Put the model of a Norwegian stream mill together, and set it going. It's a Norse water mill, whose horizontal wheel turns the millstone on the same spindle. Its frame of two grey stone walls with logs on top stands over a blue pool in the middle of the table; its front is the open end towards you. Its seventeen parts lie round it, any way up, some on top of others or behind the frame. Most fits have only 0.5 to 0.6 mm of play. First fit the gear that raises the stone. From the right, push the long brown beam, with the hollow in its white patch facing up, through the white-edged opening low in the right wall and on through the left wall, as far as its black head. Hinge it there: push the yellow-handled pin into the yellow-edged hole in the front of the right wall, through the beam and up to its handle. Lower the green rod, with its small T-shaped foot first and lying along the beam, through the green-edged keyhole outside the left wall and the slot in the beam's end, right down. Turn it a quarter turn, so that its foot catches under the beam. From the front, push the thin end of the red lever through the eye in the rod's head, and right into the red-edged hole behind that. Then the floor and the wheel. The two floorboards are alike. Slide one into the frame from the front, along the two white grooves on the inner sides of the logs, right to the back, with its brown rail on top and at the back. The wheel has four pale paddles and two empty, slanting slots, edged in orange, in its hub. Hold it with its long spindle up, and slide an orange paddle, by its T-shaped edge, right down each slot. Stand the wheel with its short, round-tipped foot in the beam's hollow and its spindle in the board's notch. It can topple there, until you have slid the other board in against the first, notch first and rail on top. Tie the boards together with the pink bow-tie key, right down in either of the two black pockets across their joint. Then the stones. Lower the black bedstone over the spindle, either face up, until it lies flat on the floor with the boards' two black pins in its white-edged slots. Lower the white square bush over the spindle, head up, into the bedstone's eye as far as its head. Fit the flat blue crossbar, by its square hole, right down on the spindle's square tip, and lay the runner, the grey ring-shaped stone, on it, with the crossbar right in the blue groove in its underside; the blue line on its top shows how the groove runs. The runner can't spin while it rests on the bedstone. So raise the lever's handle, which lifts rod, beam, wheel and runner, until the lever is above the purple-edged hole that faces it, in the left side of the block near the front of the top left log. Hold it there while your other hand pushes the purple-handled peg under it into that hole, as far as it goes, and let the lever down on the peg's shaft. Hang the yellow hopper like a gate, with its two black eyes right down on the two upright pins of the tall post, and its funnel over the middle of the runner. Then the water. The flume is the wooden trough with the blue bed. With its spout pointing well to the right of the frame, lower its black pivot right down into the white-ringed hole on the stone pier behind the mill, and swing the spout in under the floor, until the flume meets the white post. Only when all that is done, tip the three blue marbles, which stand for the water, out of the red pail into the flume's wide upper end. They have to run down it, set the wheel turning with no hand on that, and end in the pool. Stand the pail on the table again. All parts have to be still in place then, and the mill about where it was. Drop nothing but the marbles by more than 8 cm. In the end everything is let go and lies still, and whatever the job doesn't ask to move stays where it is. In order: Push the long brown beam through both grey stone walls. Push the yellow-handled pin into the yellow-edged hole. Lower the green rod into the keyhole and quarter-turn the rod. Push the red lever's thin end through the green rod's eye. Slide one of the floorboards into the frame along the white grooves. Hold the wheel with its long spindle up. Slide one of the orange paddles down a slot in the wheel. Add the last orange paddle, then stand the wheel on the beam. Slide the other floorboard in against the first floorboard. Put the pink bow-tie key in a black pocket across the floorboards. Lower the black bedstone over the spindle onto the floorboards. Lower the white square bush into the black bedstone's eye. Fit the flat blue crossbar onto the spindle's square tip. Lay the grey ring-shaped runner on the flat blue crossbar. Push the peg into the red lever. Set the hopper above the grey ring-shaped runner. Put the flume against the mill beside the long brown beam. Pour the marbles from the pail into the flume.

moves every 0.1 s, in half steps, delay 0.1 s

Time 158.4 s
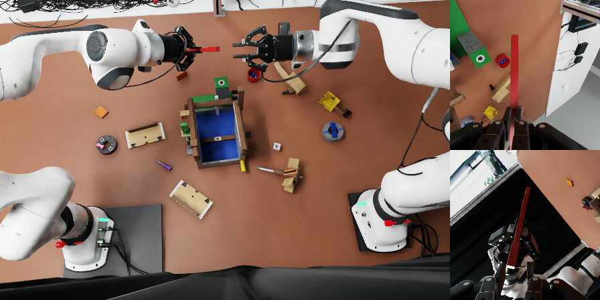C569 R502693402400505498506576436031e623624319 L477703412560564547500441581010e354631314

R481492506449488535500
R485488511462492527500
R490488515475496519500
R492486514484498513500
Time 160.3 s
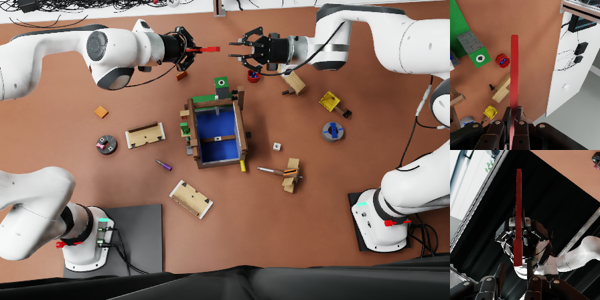C569 R499691403401487493498558418031e622628331 L477703412560564547500441581010e354631314

R465500497
R461504497
R457506499
R456506500
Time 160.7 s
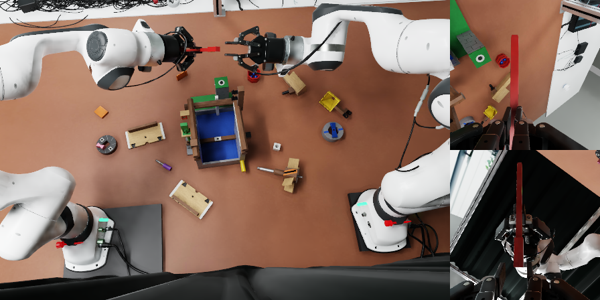C569 R496690402401485493497557418031e622629331 L477703412560564547500441581010e354631314

R466508503
R469508503
R470510504
R470510504
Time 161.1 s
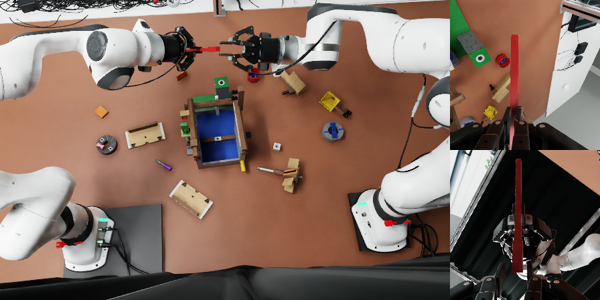C569 R492689402401485493497557418031e620629332 L477703412560564547500441581010e354631314

R470510501
R472510502
R472510502
R472510502
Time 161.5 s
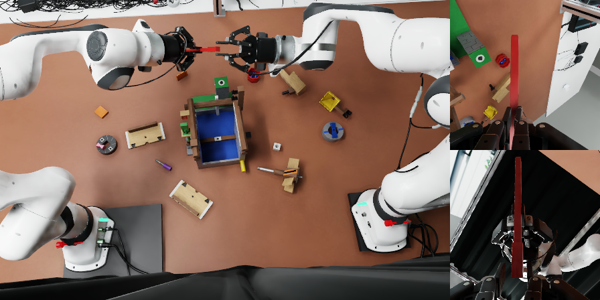C569 R490689402401485493497557418031e620630333 L477703412560564547500441581010e354631314

R477510501
R482510502
R486512502
R489512502502502494500
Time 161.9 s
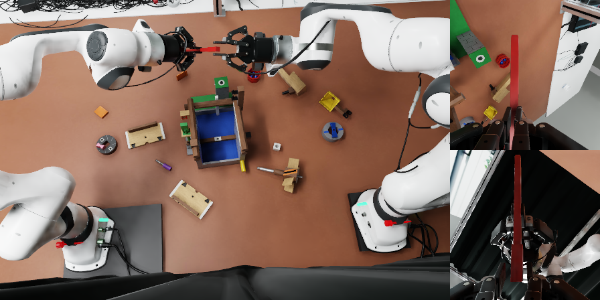C569 R488688402401485492497556417031e619630334 L477704412560564547500441581010e354631314

R489512502502502494500
R489512502502502494500
R490510500
R494506498
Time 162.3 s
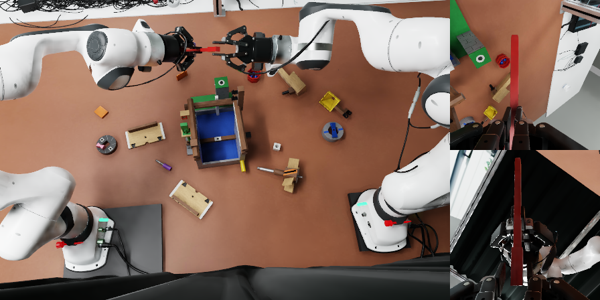C569 R487689402401486493498557418031e619630334 L477704412560564547500441581010e354631314

R498504499
hold
hold
R500500500502500501469
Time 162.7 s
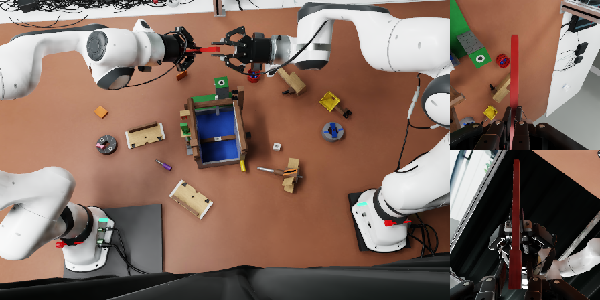C569 R486690402401487493498557418031e619630334 L477704412560564547500441581010e354631314

R500500500502500501469
R500500500502500501473
R501500498500500500484
R501500498500500500486
